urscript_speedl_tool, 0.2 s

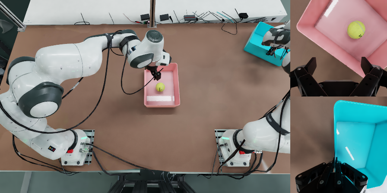R 914 965 657, 22 97 5, 54 -17 83, 6. L 20 839 426, -3 100 2, 62 3 -78, 88. Camera 1046, -2 95 31, 100 2 0

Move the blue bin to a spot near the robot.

speedl(in_tool([0.000, 0.001, -0.005, 0.00, 0.00, 0.00]), a=5) # right
rq_move(255) # right
speedl(in_tool([-0.154, -0.179, -0.019, 0.00, 0.01, 0.00]), a=5) # left
rq_move(0) # left
